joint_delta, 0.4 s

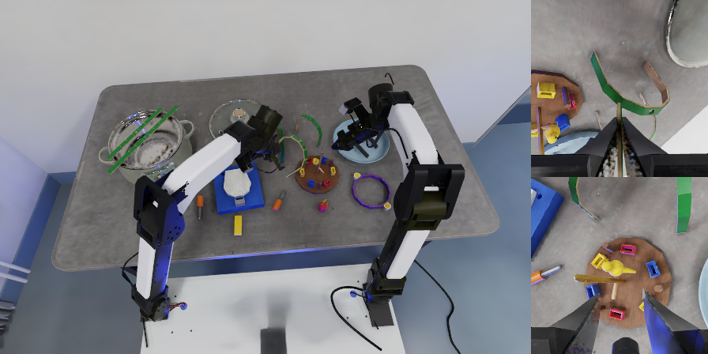R joints -4 106 95 -66 -31 -34, 399 -241 158, 19 49 -85, 59 -75 -31, 32. L joints -43 120 109 -44 -8 -153, 414 -46 154, 48 -29 -83, 83 45 33, 3. Camera -118 -3 891, 50 -2 -87, -7 -100 -2

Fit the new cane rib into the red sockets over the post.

R522391394561425584500 L500500500500500500497
